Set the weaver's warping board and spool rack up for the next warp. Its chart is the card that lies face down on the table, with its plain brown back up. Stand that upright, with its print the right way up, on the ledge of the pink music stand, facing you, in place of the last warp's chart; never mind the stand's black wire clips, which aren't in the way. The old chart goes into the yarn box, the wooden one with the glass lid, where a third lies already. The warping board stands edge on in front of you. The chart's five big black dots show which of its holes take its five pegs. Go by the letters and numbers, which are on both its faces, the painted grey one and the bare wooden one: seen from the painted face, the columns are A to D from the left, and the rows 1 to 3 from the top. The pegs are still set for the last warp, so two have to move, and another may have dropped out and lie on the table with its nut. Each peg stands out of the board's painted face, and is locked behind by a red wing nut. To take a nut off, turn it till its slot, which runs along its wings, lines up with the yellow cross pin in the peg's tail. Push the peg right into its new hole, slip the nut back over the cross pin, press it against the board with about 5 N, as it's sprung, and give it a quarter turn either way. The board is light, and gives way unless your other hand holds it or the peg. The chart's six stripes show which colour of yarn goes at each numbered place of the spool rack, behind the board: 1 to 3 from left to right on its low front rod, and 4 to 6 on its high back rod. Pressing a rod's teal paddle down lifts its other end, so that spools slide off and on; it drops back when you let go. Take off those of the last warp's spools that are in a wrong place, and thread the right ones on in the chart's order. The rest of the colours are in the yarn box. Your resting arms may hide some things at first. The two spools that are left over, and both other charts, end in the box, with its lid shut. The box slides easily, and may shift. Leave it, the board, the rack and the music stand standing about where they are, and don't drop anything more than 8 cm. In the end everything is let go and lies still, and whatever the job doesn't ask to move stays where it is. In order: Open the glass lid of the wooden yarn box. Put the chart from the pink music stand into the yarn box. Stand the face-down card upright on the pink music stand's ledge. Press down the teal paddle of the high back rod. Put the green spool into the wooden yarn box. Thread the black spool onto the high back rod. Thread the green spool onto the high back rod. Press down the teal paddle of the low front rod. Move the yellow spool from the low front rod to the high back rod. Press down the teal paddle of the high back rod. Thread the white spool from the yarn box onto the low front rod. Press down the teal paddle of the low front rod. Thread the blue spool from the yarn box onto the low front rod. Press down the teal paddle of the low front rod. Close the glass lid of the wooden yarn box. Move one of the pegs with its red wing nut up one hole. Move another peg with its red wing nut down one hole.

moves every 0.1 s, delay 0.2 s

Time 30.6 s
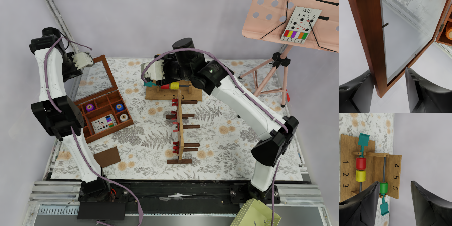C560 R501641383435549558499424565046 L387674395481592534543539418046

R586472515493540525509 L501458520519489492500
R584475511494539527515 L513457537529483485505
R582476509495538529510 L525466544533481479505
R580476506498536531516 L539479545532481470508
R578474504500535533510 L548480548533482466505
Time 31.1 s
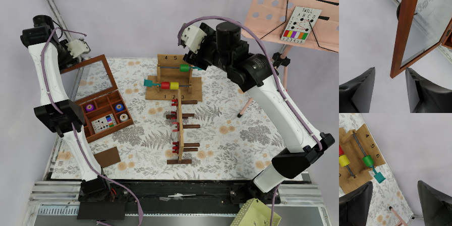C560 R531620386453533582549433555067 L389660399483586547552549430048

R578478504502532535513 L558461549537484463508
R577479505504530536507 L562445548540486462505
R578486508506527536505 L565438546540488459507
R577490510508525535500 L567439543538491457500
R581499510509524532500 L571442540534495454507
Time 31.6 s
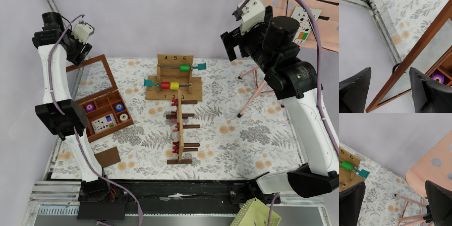C560 R562604383478512597587458525086 L407659413500572569583539459059

R584505509509523530500 L574443536531499453505
R579513505508521525500 L578441528528504451508
R573516502507519521500 L580439520526507451505
R552518503504513515500 L581436507523511451507
R538518504502509510500 L582432498521514451500
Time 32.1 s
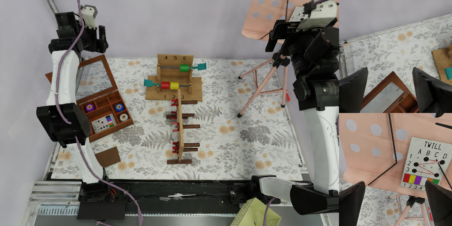C560 R596601380511496599599489489086 L433650424524544586596500473069

R520518508499505506500 L581431485518519452507
R512520511496503504500 L579431474516522453505
R508520512495502503500 L576434460512526455507
R507520512495502503500 L573437450510529456500
R507520512495502503500 L568442439507532459507
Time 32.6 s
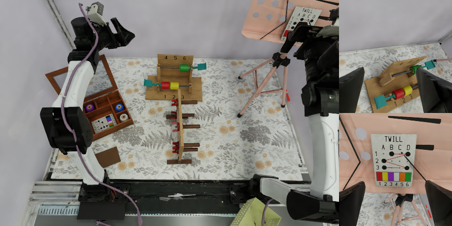C560 R607601377521491597598498479086 L463639421552512584577452459079

R507520512495502503500 L563447432505535462505
R507520512495502503500 L555458424502538466500
R507519512495502502500 L549466419501540469500
R506518511496502502500 L541483417497540475500
R504513508497501501500 L536495416495539479500
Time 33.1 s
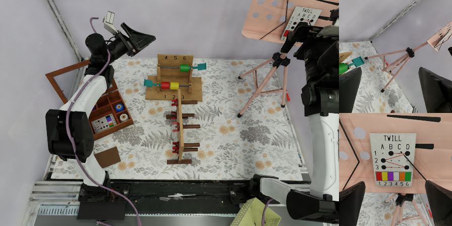C560 R607603378521492597598499479086 L488630402578483561528422443086

R502505503 L528505425494534486500
R502496499 L522512436493529490500
R501494498 L513511456495520494500
R500495498 L508511472496512496500
R500495498 L503508487499506498500
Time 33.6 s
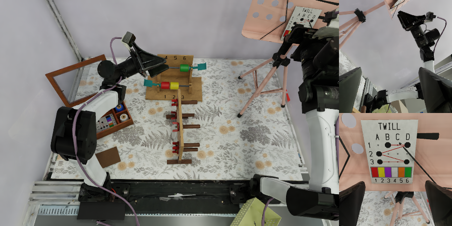C560 R608608380522497597598500478086 L502633376591470528486413453086

R500495498 L501507495
R499496498 L500504499
R499496499 L500505501
R499496499 L500506502
R499496499 L500506502
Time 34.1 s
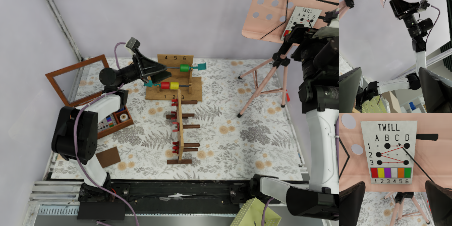C560 R608608380522496597597500478086 L503633370592469522481412456086

R499496499 L500506503
R499496499 L500506503
R499496499 L500503502
R499496499
R499497499
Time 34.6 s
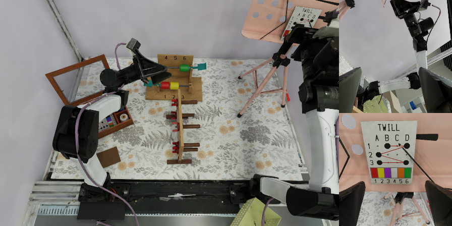C560 R608607380522496597597500478086 L503635371592469521480412456087

hold
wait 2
R502499507500503499500
R505499515501505499500
R503502520500505499500
R499509524498503499500
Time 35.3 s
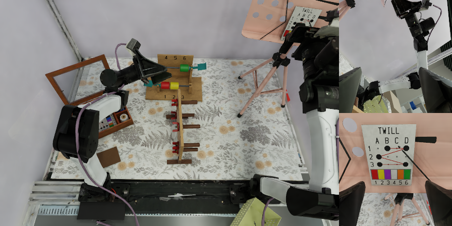C560 R609606380523495597597500477086 L503635371592469521480412456087

R498511518497501499500
R500507510
R501502504
R501500502
R501501502
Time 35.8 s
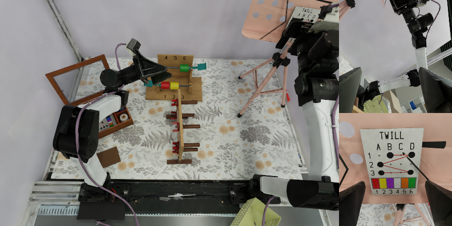C560 R608608386525496597597500475086 L503635371592469521480412456087

R501501502
R501501502
R500502502
R500502502
R500503502
